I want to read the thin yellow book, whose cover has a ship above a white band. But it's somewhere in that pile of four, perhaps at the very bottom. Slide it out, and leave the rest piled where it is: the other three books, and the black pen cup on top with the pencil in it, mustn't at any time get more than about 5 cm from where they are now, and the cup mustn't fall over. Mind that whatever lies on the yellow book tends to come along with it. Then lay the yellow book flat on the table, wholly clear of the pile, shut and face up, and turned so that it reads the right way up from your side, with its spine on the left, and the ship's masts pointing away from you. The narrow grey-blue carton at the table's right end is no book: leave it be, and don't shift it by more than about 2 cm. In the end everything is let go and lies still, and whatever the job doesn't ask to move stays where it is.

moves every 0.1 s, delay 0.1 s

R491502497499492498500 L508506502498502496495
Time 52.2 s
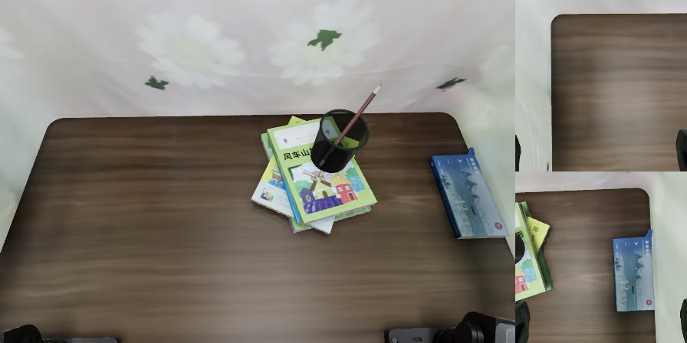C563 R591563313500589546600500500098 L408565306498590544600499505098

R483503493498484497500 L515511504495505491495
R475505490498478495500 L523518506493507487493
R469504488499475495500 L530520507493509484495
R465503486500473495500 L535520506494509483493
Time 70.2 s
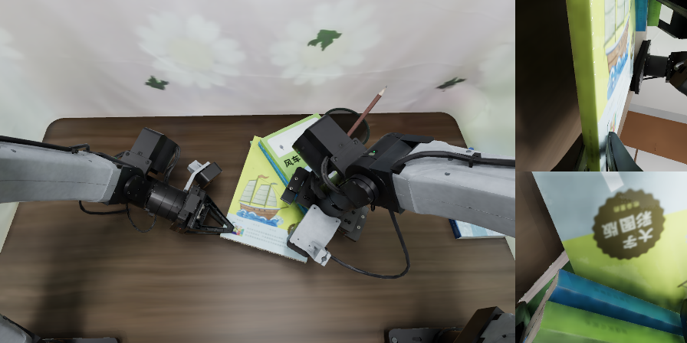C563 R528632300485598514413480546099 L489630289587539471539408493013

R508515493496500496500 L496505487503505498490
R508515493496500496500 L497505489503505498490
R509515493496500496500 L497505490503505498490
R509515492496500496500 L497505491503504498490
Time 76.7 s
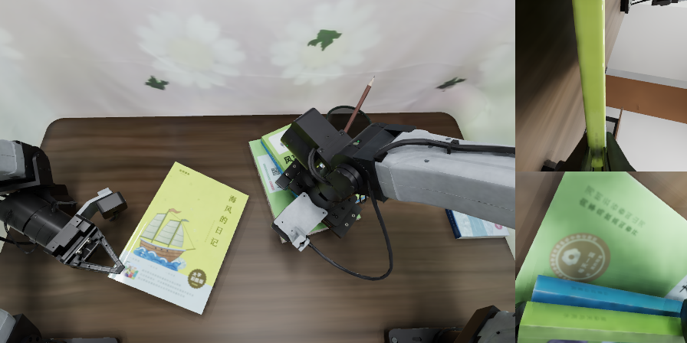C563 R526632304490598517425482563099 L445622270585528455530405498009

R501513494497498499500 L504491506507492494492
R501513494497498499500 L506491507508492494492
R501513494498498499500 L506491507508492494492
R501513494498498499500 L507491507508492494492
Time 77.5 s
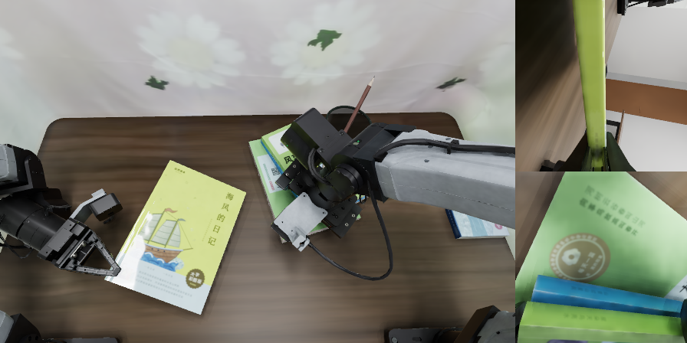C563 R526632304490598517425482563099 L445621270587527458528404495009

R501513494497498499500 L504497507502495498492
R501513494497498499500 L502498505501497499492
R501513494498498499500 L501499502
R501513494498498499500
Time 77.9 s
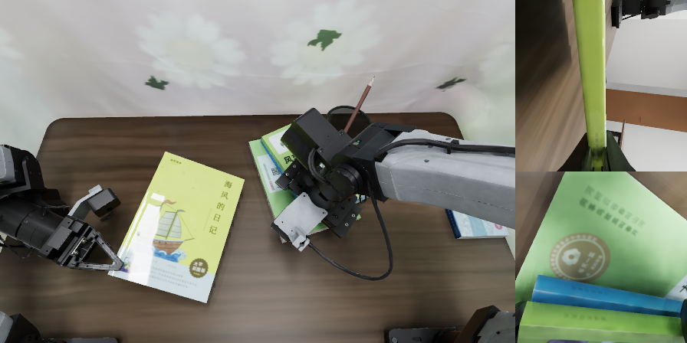C563 R526632304490598517425482563099 L446620272589526463525404493008

R501514494497498499500
R501514494497498499500
R501513494497498499500
R500505494498498499500 L501502506499493501492
R499496495498498499500 L502504513499486503492
R498486492498498499500 L503509520498479504492
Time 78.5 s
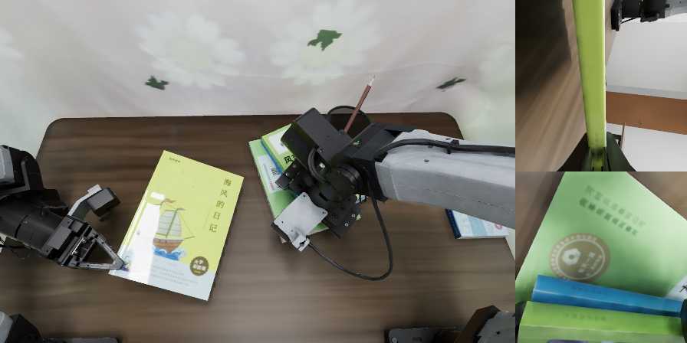C563 R526632304490598516424482563099 L446620272590527466526404493009

R495476490 L503510523497476503492
R487461493501498503500 L503508518494481502492
R482448495504498506500 L503506512493487501492
R478446497505497508500 L503505508495492500492
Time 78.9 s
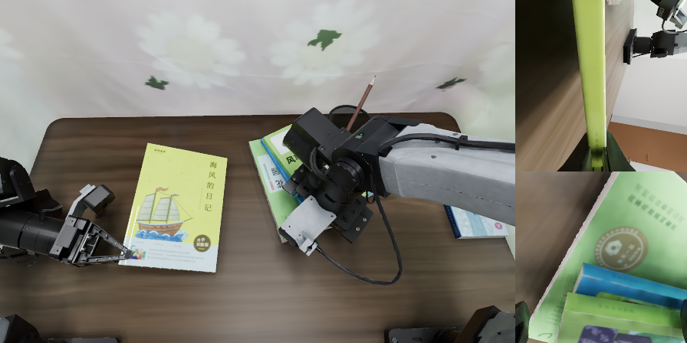C563 R531629300498599510424492565099 L447624277593532484532405497008

R481447491505497509500 L502503505496495500492
R487450484504497508500 L502502504498497501492
R491451480504497508500 L502502504
R496452481504497509500 L501506505499498505514
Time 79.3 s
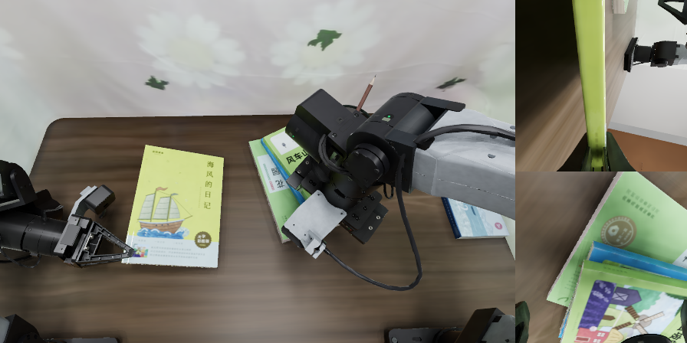C563 R531616296498599511424491565099 L447625278594532487533406501009

R503455482504497509500 L500510504499498509507
R508457481503497508500 L498511503497498512500
R501467488503496508500 L499508499494499509500
R505471490503496508500 L500511497492500510505
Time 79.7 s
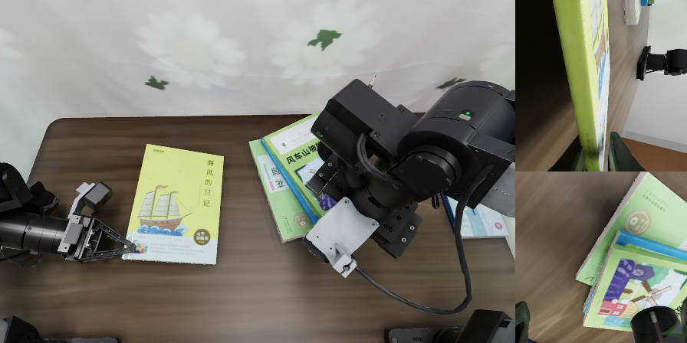C563 R536605290497599513425490565099 L447627280591540492540408497016

R513475490502496507500 L500515496493501512505
R518474489502495507500 L500515496493501513500
R513478489502494507500 L500513495493501512500
R510486490501493506500 L500511495492500511505
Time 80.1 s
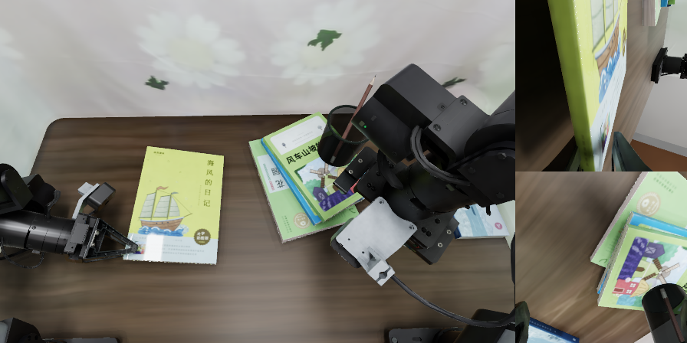C563 R544599288496599515426487566099 L446630281587548492548412498020

R507491491500493505500 L500510496493500510505
R506493491499493505500 L500510496493500510500
R504495490498493505500 L500510497494500509500
R502496490498493505500 L500509497494500508500
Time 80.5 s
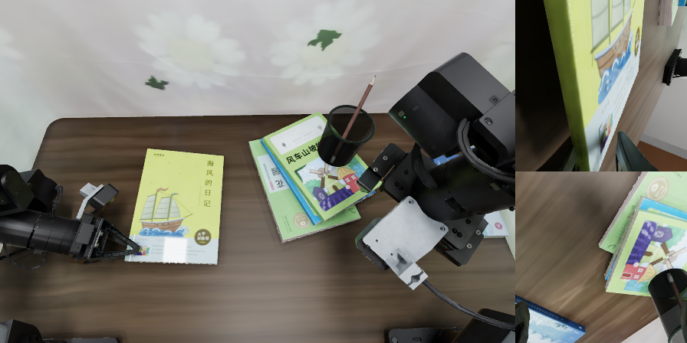C563 R550596287496598517426485566099 L447631280583554491555416500024

R500497490498493505500 L499508497495500507500
R499497490499494505500 L499508497496501507500
R499497490499494505500 L500508498496501507500
R500497490499494505500 L500508498496501507500
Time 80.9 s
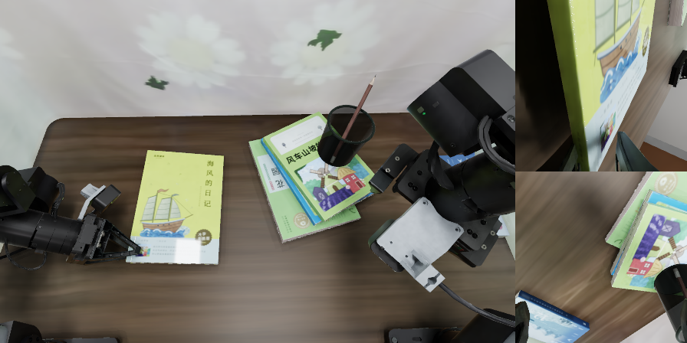C563 R553595287496598517426486566099 L446632280581558490558419501024

R497497491498494505500 L500507498496500506500
R494498492498494505500 L500506499497500505500
R491498492498494506500 L500505499497500504500
R491498493498494506500 L500505499497500503500
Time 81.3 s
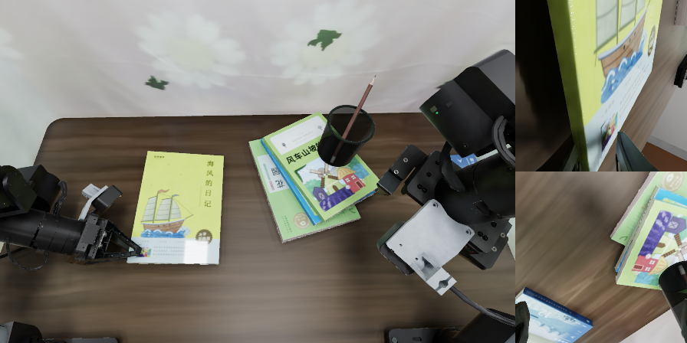C563 R555595286496599517426486566099 L447633280579560490561421501024

R491498493499494506500 L499504499498500503500
R490498493499495505500 L499503499
R492499493499496505500 L500502499
R494500495499497503500
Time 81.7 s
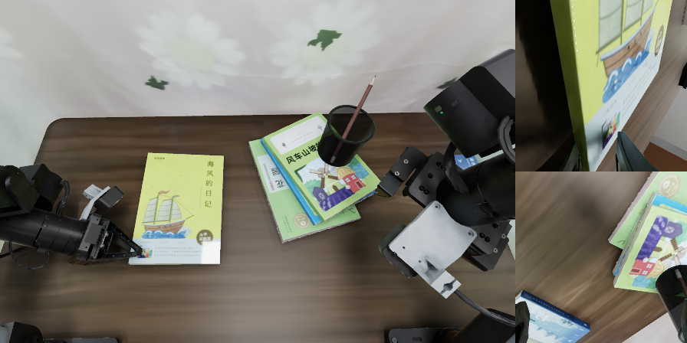C563 R554595285493598516425484564099 L446634280577562489563422503024

R496500497499498502500
R498500499
hold
hold
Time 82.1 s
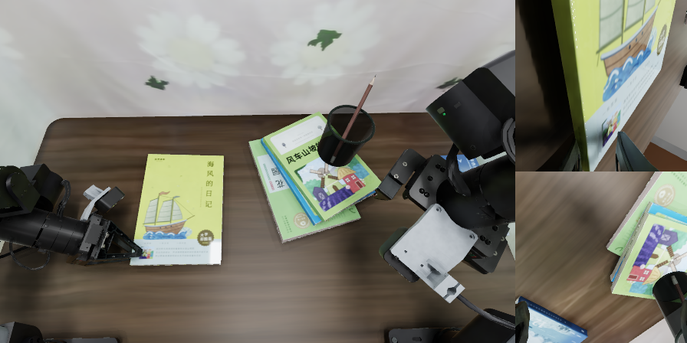C563 R553595284490598515424483563099 L446634279577563488563423503024

hold
hold
L499500500500500506507
L497499500500500512507
L494499500499500516509
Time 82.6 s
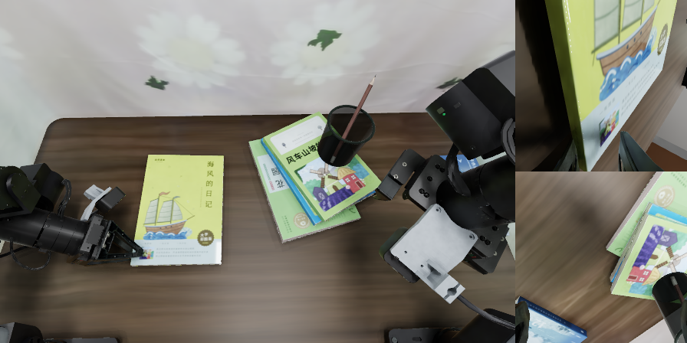C563 R553595284490598515424483563099 L447634279575565488565424502029

L491501500498499517506
L487501500497498516510
L483500500497498515508
L480488501498498513516
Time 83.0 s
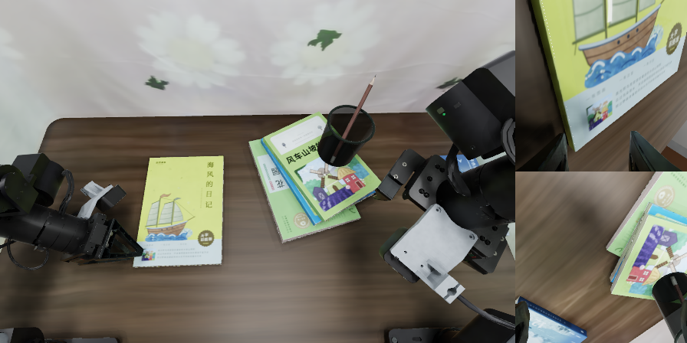C563 R553595284490598515424483563099 L445633279566574488575434502042

L478477504499499512513
L479461510503500511522
L479451513504500511517
L482446513505500510524
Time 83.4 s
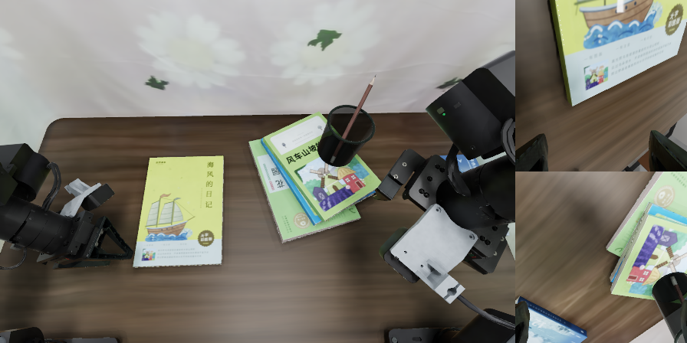C563 R553595284490598515424483563099 L442624276559579483581441505068

L484445513505500510517
L487465511504499508508
L489483510504499506500
L491496505501499505500
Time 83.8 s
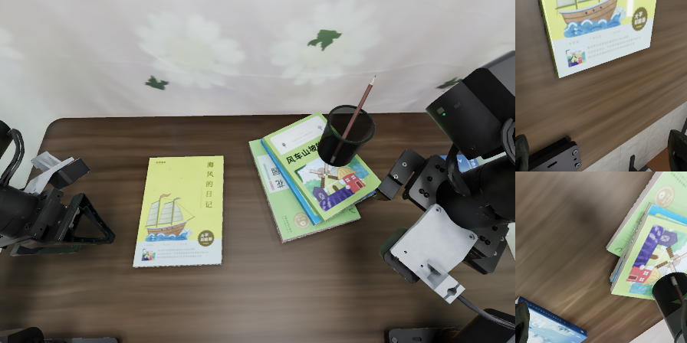C563 R553595284490598515424483563099 L439608278554583486584446502088

L492497504500499504500
L493497505501499504500
L494497505501499503500
L495497505
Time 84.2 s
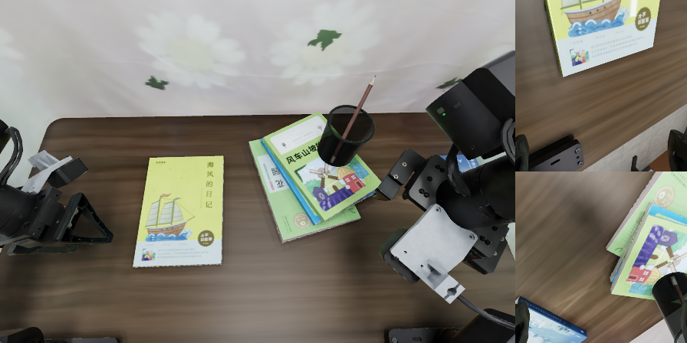C563 R553595284490598515424483563099 L438608279552584486585448502088

L496498503
L497500502
hold
hold
